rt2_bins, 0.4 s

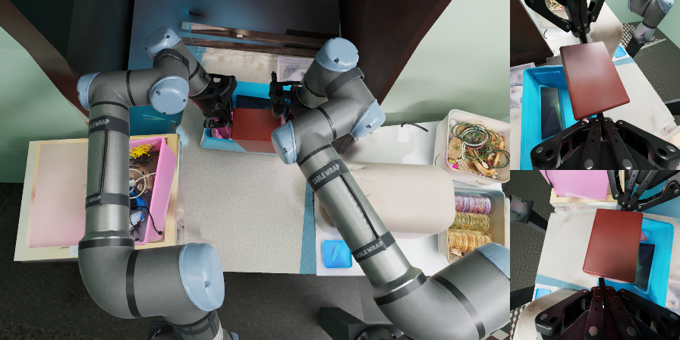R 613 -17 268, -16 25 -95, 98 12 -13, 0. L 635 135 238, -30 -45 -84, -92 38 13, 0. Camera 273 63 1207, 23 0 -97, 1 -100 0

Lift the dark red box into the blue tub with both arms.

0 146 126 127 127 130 126 255 147 125 127 128 128 126 255
